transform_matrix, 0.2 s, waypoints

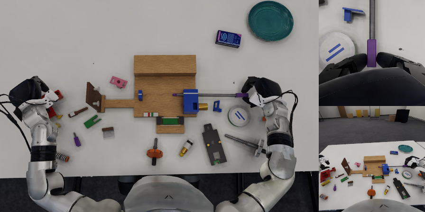R 373 -275 39, -1 50 -86, 100 2 0, 13, tips -19 70 117, -18 99 118, -53 46 56. L 337 390 108, 17 -13 -98, 89 44 10, 29, tips 8 65 124, 13 109 122, 51 52 62. Camera 147 23 832, 22 1 -98, 3 -100 0
right matrix: -0.021 1.000 -0.011 0.373 0.863 0.023 0.504 -0.275 0.504 0.001 -0.864 0.039; gripper: 0.013; thumb: -0.019 0.070 0.117; index: -0.018 0.099 0.118; middle: -0.053 0.046 0.056
left matrix: -0.414 0.894 0.172 0.337 0.891 0.437 -0.127 0.390 -0.188 0.101 -0.977 0.108; gripper: 0.029; thumb: 0.008 0.065 0.124; index: 0.013 0.109 0.122; middle: 0.051 0.052 0.062

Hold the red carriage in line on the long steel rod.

right matrix: -0.021 1.000 -0.010 0.373 0.864 0.023 0.504 -0.275 0.504 0.002 -0.864 0.039; gripper: 0.000; thumb: -0.019 0.070 0.118
left matrix: -0.538 0.842 -0.025 0.312 0.842 0.539 0.023 0.415 0.033 -0.008 -0.999 0.079; gripper: 0.036; thumb: 0.008 0.066 0.124; index: 0.013 0.108 0.122
